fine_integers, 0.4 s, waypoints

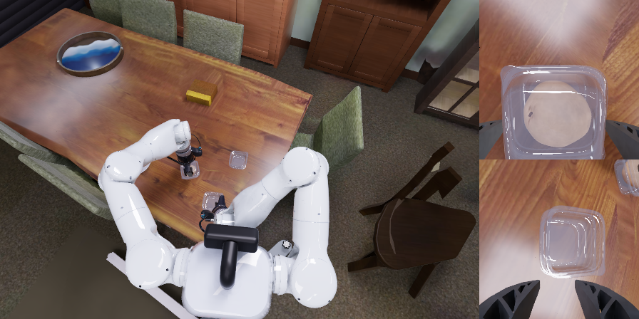R 277 91 117, 46 25 -85, 88 -1 47, 26. L 505 257 63, 0 -3 -100, -95 -30 1, 77. Camera -101 -21 1208, 51 3 -86, 8 -100 1
27730,9102,11660,19805,20834,7766,2625,50499,25746,6316,25194,-18384,266,7683

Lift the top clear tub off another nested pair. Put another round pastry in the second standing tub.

27748,9091,11674,19799,20833,7768,2598,50496,26010,7929,25226,-18404,413,8260
